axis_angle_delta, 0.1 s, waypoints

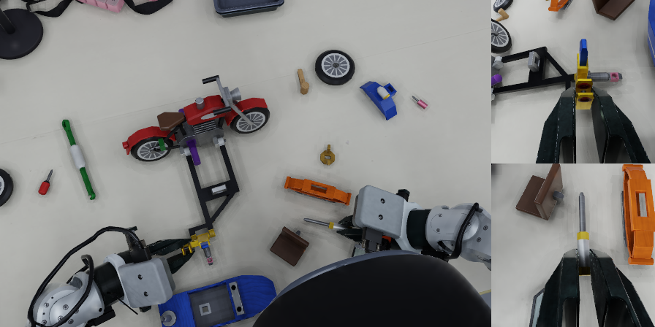R 176 -119 30, 35 61 -71, 87 -50 0, 9. L 209 99 41, 23 -86 -46, -91 -3 -41, 11. Camera 76 54 684, 33 -10 -94, -28 -96 0

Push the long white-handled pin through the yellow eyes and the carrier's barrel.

right position: -0.1 0.0 0.1; rotation: 0.10 -0.69 0.72 0.6; gripper: 0.0
left position: 0.4 -0.1 -0.7; rotation: -0.43 0.74 0.51 0.8; gripper: 0.0
